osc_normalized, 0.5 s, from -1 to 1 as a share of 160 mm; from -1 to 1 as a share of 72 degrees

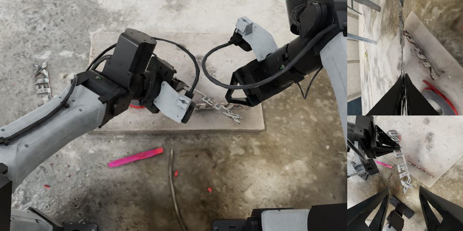R 260 -165 190, 7 38 -92, 54 -79 -28, 60. L 320 -56 96, 34 -69 -64, -60 36 -72, 6. Camera 2 2 700, 37 -6 -93, -2 -100 6

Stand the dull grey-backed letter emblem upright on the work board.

[-0.001, -0.028, 0.015, -0.007, 0.001, -0.008, -0.25, 0.239, -0.122, -0.094, 0.221, 0.438, 0.293, 1.00]
